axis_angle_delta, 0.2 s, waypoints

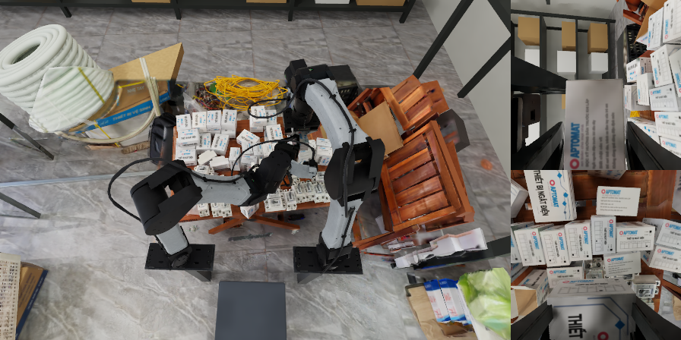R 359 -129 186, 11 -1 -99, 10 -100 2, 50. L 314 -121 186, 86 -47 -19, -22 0 -98, 48. Camera -154 -7 869, 48 1 -88, 2 -100 0

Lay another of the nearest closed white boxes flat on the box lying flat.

right position: 0.2 0.0 0.3; rotation: 0.84 -0.53 0.11 1.1; gripper: 4.5
left position: 0.0 0.0 0.1; rotation: -0.80 -0.60 -0.01 0.3; gripper: 4.9
